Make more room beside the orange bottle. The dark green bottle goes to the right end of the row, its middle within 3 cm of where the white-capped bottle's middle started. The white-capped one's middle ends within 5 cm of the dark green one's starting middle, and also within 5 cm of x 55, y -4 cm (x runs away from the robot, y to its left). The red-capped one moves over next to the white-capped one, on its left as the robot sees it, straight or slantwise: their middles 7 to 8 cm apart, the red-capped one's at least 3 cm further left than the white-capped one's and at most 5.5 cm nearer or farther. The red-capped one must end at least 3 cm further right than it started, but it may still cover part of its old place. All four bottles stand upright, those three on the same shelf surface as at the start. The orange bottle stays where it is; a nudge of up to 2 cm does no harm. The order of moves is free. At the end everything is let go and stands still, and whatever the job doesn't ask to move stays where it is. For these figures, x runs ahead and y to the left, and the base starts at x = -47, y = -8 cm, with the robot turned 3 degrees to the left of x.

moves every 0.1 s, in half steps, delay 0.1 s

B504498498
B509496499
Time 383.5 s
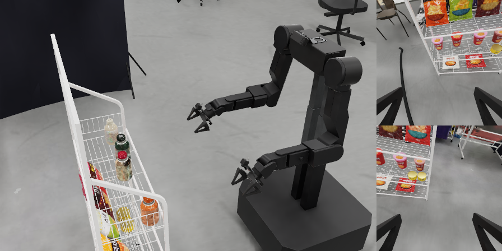C534 R504825720420555477462483591099e609799770 L552822593425553460463516592099e664800631

B513494499
B517492498
B518492498
B518491498
B518491498
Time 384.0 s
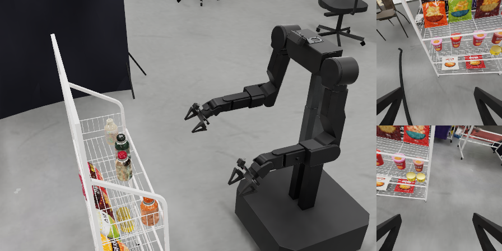C534 R500825721420555478463483591099e606799770 L548822593425553461464516592099e660800631

B518491498
B518491499
B518491499
B518491498
B518491498
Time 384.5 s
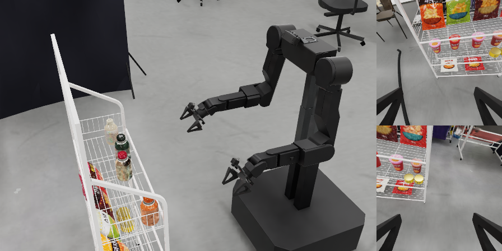C534 R494825722420555478463483591099e600799771 L542822594425553461464516592099e654800632

B518492498
B518492498
B518492498
B518491498
B518491498
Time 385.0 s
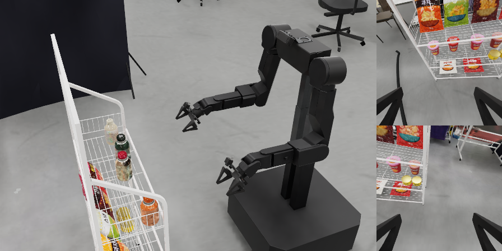C534 R488825723419555478463483591099e594799771 L535822595424553461464516592099e647800632

B518491498
B518491499
B518491499
B518491499
B519491498
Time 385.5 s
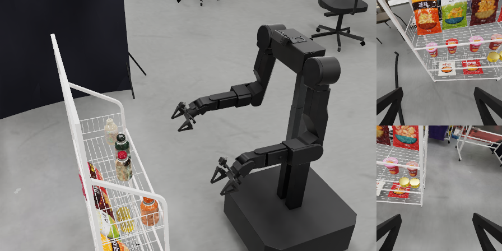C534 R482825724419555479464483592099e588799772 L529822596424553461465516592099e641800632

B519491498
B519491498
B518491498
B518491498
B518492498
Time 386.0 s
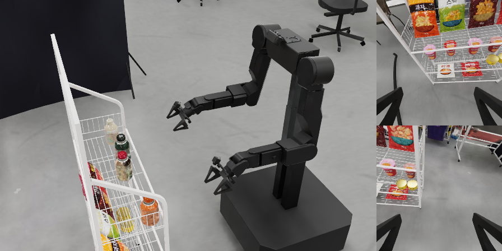C534 R476825725419555479464483592099e583799772 L522822597424553462465516592099e634800633

B518492499
B518492499
B518491498
B518491498
B518491498
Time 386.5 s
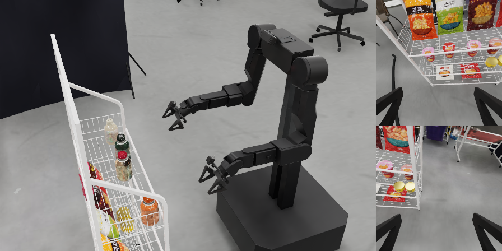C534 R470825726419555479464483592099e577799773 L516822597424553462465516592099e628800633

B518491498
B518491498
B518491499
B518491499
B518491498
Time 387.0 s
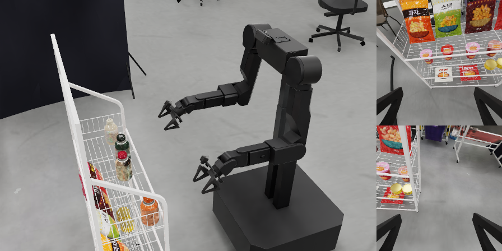C534 R464825727419555480465483592099e571799774 L509822598424553462466516592099e622800634

B518491498
B518491498
B518492498
B518492498
B519492498
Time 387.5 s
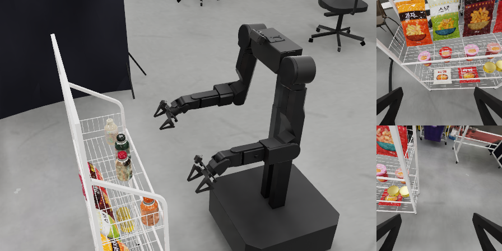C534 R458825728419555480465483592099e565799774 L503822599424553463466516593099e615800634

B519491499
B519491499
B518491498
B518491498
B518491498
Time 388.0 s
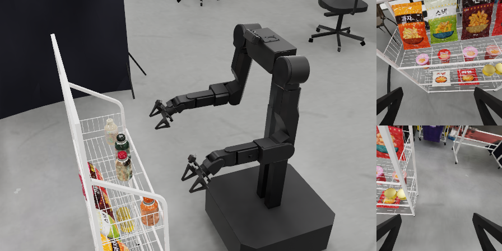C534 R452825729419555480466483592099e559799775 L496822600423553463466516593099e609800635

B518491498
B518491498
B518491499
B518491499
B518492498
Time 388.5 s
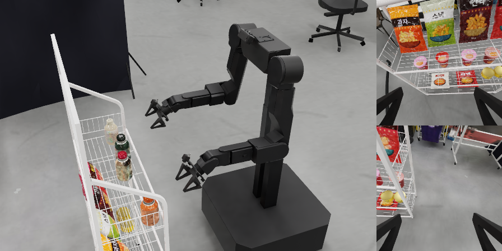C534 R446825730419555480466483592099e554799776 L490822601423553463467516593099e603800635

B518492498
B518492498
B518491498
B518491498
B518491499
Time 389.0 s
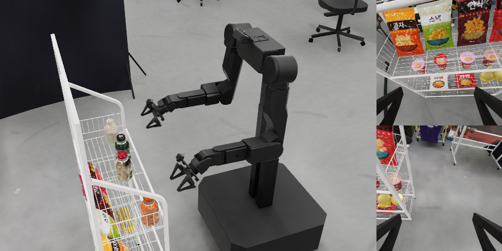C534 R440825731419555481466483593099e548799776 L483822602423553464467516593099e596800636

B518491499
B514493499
B510495499
B505497499
hold
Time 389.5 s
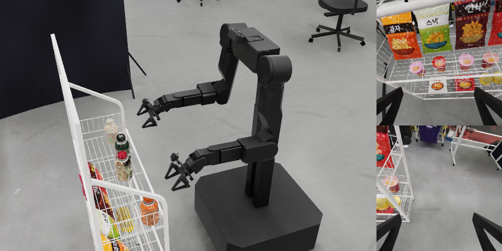C534 R435825732419555481467483593099e543799777 L478822603423553464467516593099e591800636

hold
hold
L488482517501504503500
L474464535503508503500
L455434558504514508490
L436410577506520513490
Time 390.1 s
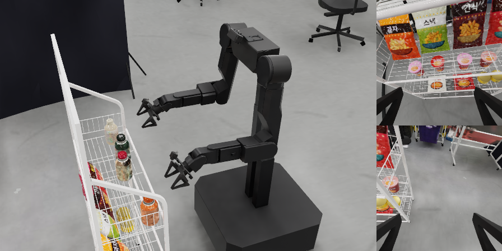C534 R434825732419555481467483593099e543799777 L477820606423554466470516594097e589799637

L430398583507522515488
L435400579506518513494
L437406579507518511490
L435404585508520513493
L437404579506520513490
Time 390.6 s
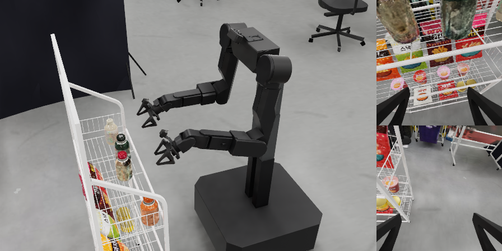C534 R434825732419555481467483593099e543799777 L462800624415550483485508598078e577799638

L439406580507520511493
L435410579507518511491
L432410582507516511495
L430422581505514508494
L427434578504512506500e415464505
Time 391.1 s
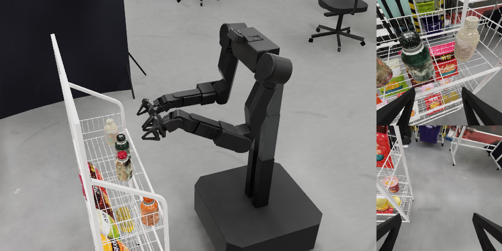C534 R434825732419555481467483593099e543799777 L447779642410544498498502600064e560795641

L434452564504508501500e427462497
L443464552
L458480540
L468488535
L484496515e481484487
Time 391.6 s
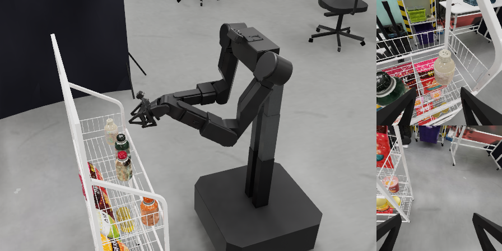C534 R434825732419555481467483593099e543799777 L434769655409542503503499600061e545788643

L491496507e490488481
L497500503
L498502493
L498502493
L498500495
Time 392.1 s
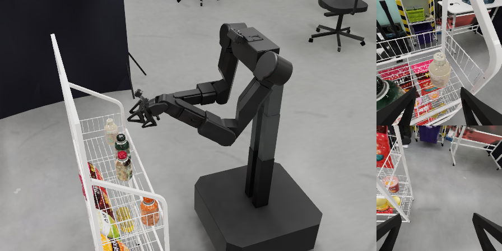C534 R434825732419555481467483593099e543799777 L432768657409542504504499600061e543786643

L498500495
hold
hold
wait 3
L480506503
L459514507
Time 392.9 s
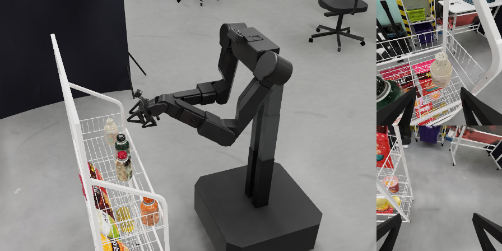C534 R434825732419555481467483593099e543799777 L431769656409542503503500600061e542785642

L440522512
L433528520e453460494
L441526528e455462494
L442526519
L436530511
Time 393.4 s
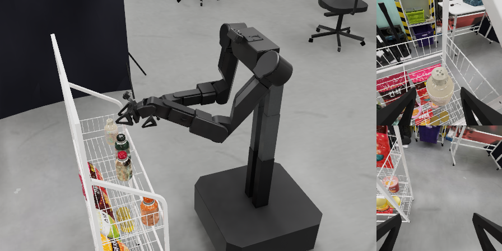C534 R434825733419555481467483593099e543799777 L418772657409541502503501600061e533778640

L454522515
L465516519e470468502
L464514517e469466497
L471510509
L485508505
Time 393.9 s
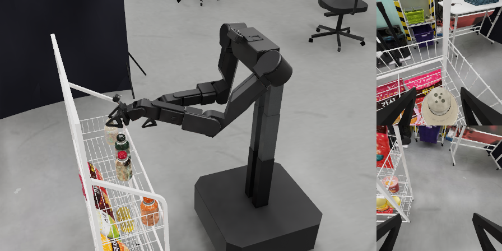C534 R434825733419555481467483593099e543799777 L407775658409542502503501600061e525770640

L495508513503502499460
L498506516503502499460
L498498516502502501463
L498498516502502501479
L498498516502502501479
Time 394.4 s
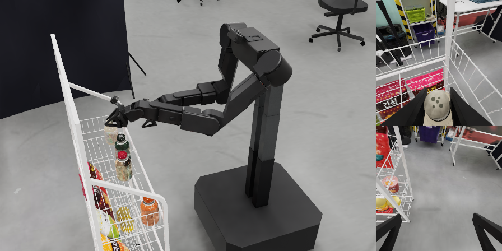C534 R434825733419555481467483593099e543799777 L405777657410543502502501600031e524768639

L498498516502502501479
L499490515
L500482513
L499464508e492484487
L500446506e490478481
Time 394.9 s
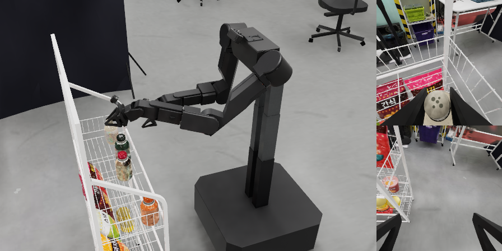C534 R434825733419555481467483593099e543799777 L405777658410544502502499600031e523768640

L497434501495502507490
L495430483497498508490
L495448483499498508490
L497462486499500508490
L498476487
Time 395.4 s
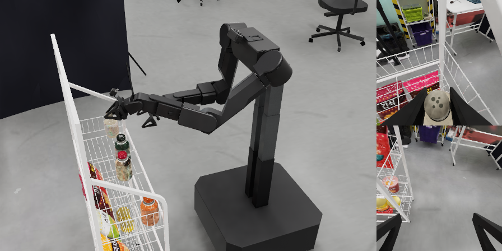C534 R434825733419555481467483593099e543799777 L405770661411545503504500600031e521765639

L499476485
L498476487
L498476487
L499478491
L498484495
L499492497
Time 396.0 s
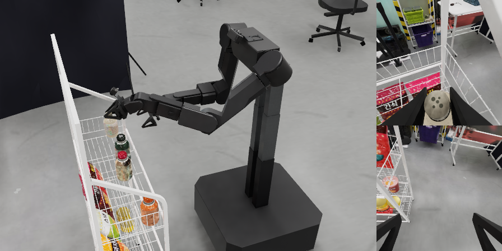C534 R434825733419555481467483593099e543799777 L405768660410543503504501600031e522764638

hold
hold
hold
R504486478498496499500 L495500473
R509470458496494501500 L491500448
R512442426492488504493 L484504409
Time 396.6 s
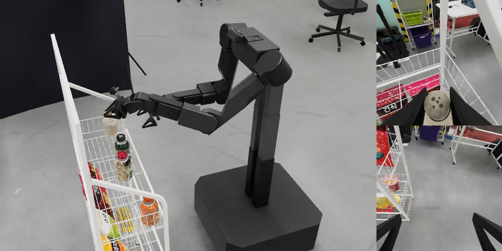C534 R435825732420557481466483592099e543799777 L405766658409542505506500600031e522763636

R515426399488484504493 L481508393
R512414390487484506491 L482514390499494496490
R512410394487484506495 L481516391499494496490
R514414395487484506493 L487516393499496496490
R516416397487484506500 L494516392500496494490
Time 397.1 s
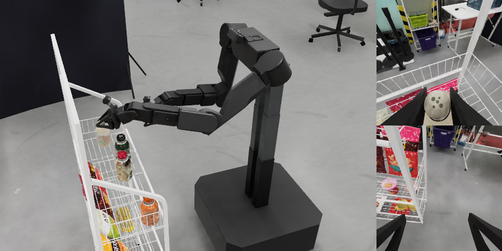C534 R439811712423555469456489589086e540800769 L400765635409541505505501600031e521756625

R514418395488484504493 L506516388500496494490
R514416397488484504495 L515516386499496496490
R512416396487482506494 L517516387501496496490
R509418397487482506500 L518514390501496496490
R507422398490482503495e441480456 L514512401499494496490
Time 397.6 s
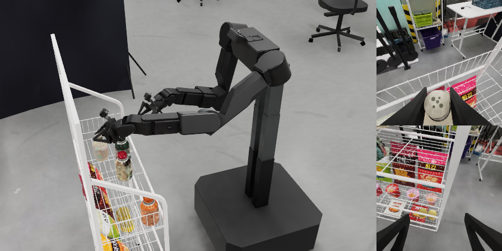C534 R442794688427551455445495584075e533799756 L402766611409541505506501600031e523747614

R504424395490482503500e434474459 L515510412501494496490
R497428395494480506500 L511514438502496494490
R497442397495480502500 L511516451500496494490
R497448395496480501500 L507516475
R493448395496480501500e428454457 L505514487
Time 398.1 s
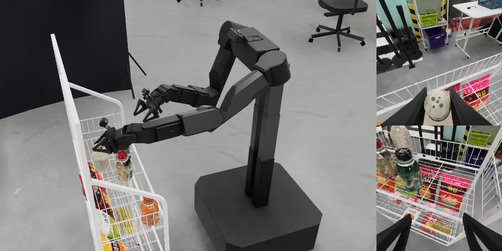C534 R442776665433545441433499575071e519794745 L404765595409542504504500600031e524739609

R489458411497482501500e427454472 L501514496
R487468429502486505500 L501512496
R488488457502492501500 L501508498
R496496464501492498500e465474496
R503494473500494500500e474482501
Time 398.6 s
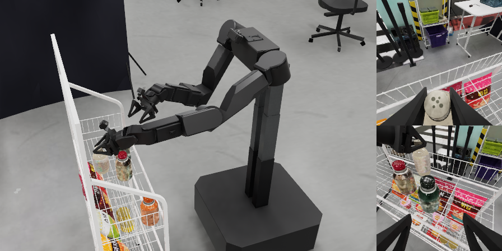C534 R440767648440543432425501566071e507785737 L405767593410543503503500600031e523738608

R498496493505498504500
R492504506
R495506502
R495504502
R495504502
R497504501
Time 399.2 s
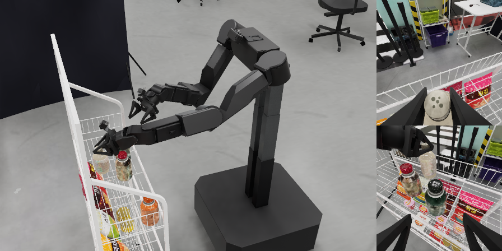C534 R441766645442542431424501565071e505783737 L405767593410543503503500600031e523738608

hold
hold
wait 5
R487508483
R476516466
R469526451
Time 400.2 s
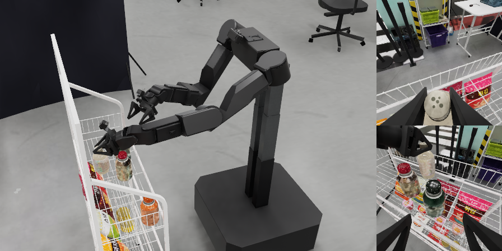C534 R438768644441542431424499565071e503782736 L405767593410543503503500600031e523738608

R472530437e467460469
R479530441e465460473
R473528446
R467528450
R482522455500498494500
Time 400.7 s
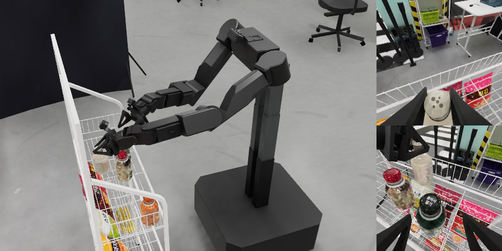C534 R428773633439541432425498566071e496773731 L405767593410543503503500600031e523738608

R489516460
R485514465e476462479
R490512473e477464487
R495504483
R500508489
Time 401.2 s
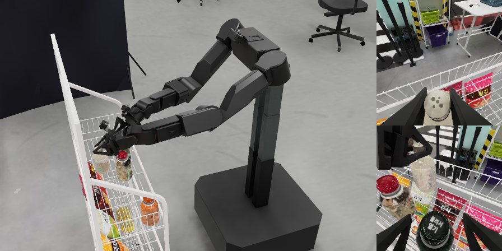C534 R424775625441542431424499565071e491765725 L405767593410543503503500600031e523738608

R503510492499498497460
R505502493499498497460
R507496492499500497460
R507496492498500499473
R507496492498498499473
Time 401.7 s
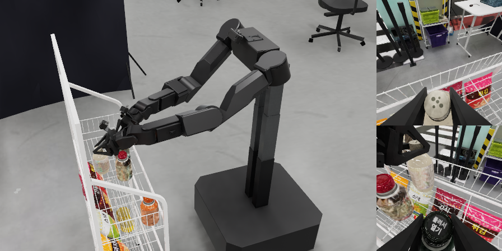C534 R423776625440543432424498565038e491764724 L405767593410543503503500600031e523738608

R507498492499498497473
R506488494
R506478494
R507464492e485482505
R505452493e481478506
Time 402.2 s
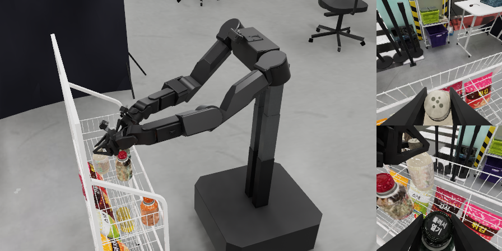C534 R424776625441545433425500566038e490764724 L405767593410543503503500600031e523738608

R500450494497496509490
R494458498494498506490
R498472499496500505490
R498474499496500505490
R499472496496498505490
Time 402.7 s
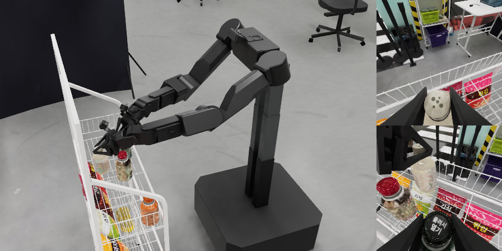C534 R424773624442546433424500565038e489761724 L405767593410543503503500600031e523738608

R499472497496498505490
R498476499
R498484499
R498492499
hold
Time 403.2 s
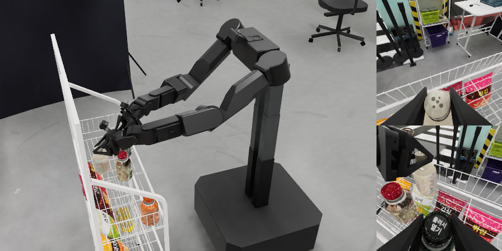C534 R424770624441543432424500565038e488761725 L405767593410543503503500600031e524739608

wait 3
R489500519500510500490 L501500528
R479500539500518500490 L503502556
R477504551500520500490 L513500581500506506490
R478516556499522497490 L526508588503506503490
R477522558499524496490 L528502589502504505490
